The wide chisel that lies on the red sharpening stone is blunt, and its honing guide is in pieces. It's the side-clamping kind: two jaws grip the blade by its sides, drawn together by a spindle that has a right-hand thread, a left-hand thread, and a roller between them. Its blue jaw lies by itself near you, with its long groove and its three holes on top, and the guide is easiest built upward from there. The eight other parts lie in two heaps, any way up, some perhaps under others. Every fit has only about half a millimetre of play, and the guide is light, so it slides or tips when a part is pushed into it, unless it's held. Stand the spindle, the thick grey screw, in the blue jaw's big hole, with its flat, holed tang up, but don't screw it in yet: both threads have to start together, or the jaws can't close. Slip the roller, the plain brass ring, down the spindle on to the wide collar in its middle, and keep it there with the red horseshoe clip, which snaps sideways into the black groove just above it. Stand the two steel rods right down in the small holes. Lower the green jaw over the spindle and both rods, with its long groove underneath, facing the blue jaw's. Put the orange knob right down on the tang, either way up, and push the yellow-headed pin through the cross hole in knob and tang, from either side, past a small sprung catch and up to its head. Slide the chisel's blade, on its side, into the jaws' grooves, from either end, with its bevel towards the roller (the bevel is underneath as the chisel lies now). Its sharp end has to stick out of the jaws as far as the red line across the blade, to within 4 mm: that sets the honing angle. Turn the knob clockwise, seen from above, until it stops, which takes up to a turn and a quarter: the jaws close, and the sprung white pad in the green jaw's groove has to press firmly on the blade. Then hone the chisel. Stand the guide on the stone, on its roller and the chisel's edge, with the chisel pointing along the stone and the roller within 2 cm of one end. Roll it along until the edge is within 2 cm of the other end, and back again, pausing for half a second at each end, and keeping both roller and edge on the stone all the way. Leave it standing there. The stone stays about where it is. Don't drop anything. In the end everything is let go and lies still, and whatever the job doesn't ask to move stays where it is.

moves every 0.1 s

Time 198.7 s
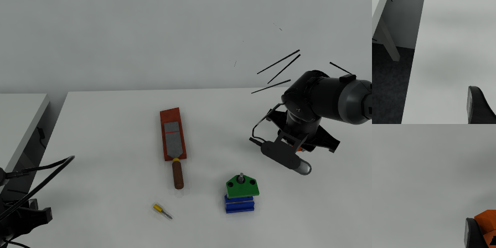C547 R556626348522594528423499564026 L421617309490571570599501514022

R472439483501491501490
R463447476500488501490
R458465472500486501490
R458478472500486501490
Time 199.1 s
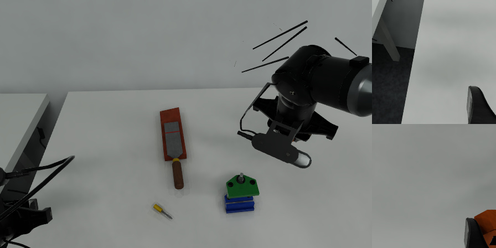C547 R545612341519593530416500554026 L421617309490571570599501514022

R462487474500488501490
R464492474500488501490
R465495473500488501490
R467495474500489501490
